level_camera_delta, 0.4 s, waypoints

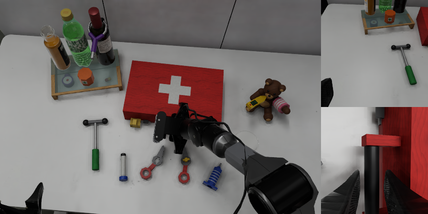R 32 905 356, -34 87 37, 12 -35 93, 25. L -318 714 139, 8 56 82, 100 -4 -7, 100. Camera 954, 0 91 42, 100 0 0

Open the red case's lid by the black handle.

R498505503500500500499
